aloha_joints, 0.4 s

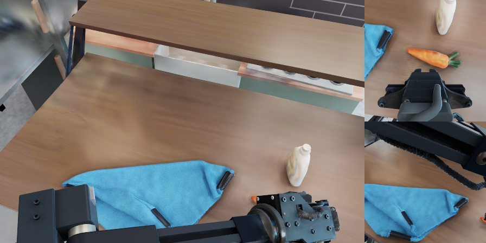R joints -53 6 19 26 58 -78, 241 -222 70, 36 6 -93, 20 -98 2, 16. Camera 14 -137 556, 57 22 -79, 36 -93 0
[-0.920, 0.106, 0.338, 0.461, 1.021, -1.355, 0.30]

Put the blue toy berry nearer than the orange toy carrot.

[-0.950, 0.141, 0.359, 0.480, 0.986, -1.406, 0.19]
